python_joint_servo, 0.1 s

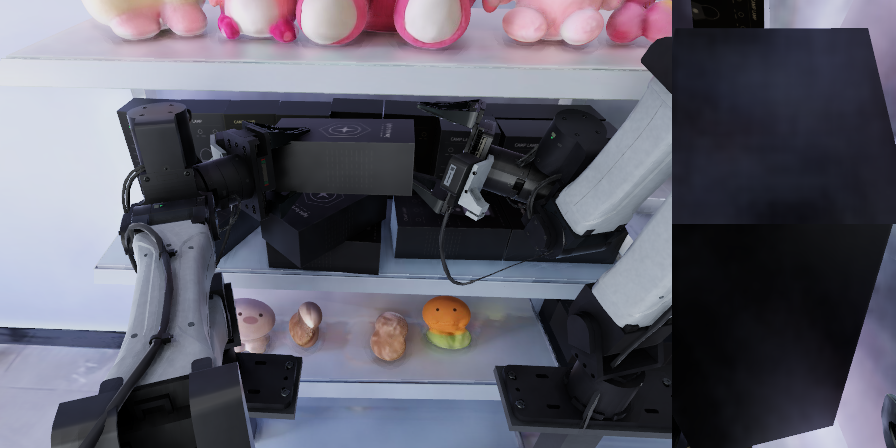R joints 16 81 11 88 -55 -69, 231 -18 232, 30 94 17, 7 -20 98, 97. L joints 19 16 10 0 67 -92, 198 134 225, 67 -74 -4, 12 6 99, 65. Camera -315 60 499, 80 4 -59, 6 -100 0
right.servo_j([0.283, 1.420, 0.187, 1.532, -0.955, -1.197])
right.gripper.move(0.097)
left.servo_j([0.339, 0.278, 0.176, 0.001, 1.168, -1.608])
left.gripper.move(0.065)

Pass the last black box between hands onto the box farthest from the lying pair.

right.servo_j([0.196, 1.434, 0.178, 1.520, -0.972, -1.200])
right.gripper.move(0.098)
left.servo_j([0.336, 0.272, 0.186, 0.017, 1.168, -1.624])
left.gripper.move(0.050)
